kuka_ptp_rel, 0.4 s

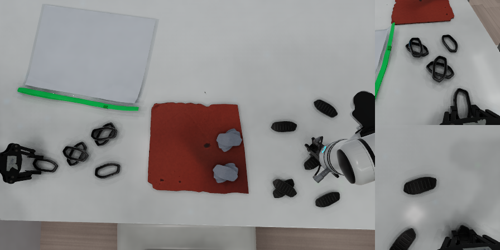R joints 30 77 -136 -69 71 60 67, 287 -360 11, 0 0 -100, -71 -70 0, 21. L joints -35 -84 -28 -19 38 -74 139, 254 296 19, -5 -56 -83, -100 9 0, 30. Camera 282 -191 843, 9 14 -99, 3 -99 -14

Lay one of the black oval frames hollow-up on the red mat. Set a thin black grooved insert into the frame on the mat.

R: PTP_REL {A1 0.03, A2 0.13, A3 0.02, A4 0.04, A5 -0.09, A6 0.08, A7 -0.17}
R: GRIP(16.5)
L: PTP_REL {A1 0.12, A2 1.27, A3 0.08, A4 -2.17, A5 0.17, A6 0.37, A7 -0.97}
L: GRIP(20.8)
